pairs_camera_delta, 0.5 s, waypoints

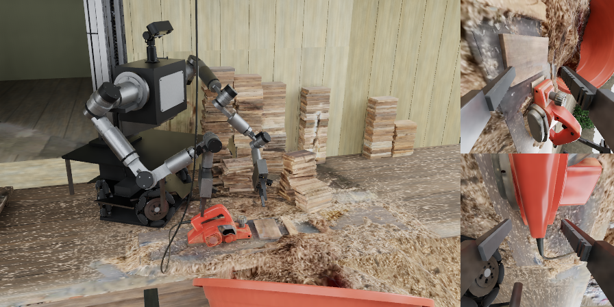R -116 230 1735, -12 94 33, 12 34 -93, 60. L 153 213 1912, 12 82 -56, 9 -57 -82, 54. Camera 951, 0 -94 -34

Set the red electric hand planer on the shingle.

R: rotation rx=+0.1 ry=+0.0 rz=+0.0 grip=-1 | L: position x=-41 y=+23 z=-37 rotation rx=-6.7 ry=-26.6 rz=+19.7 grip=-1
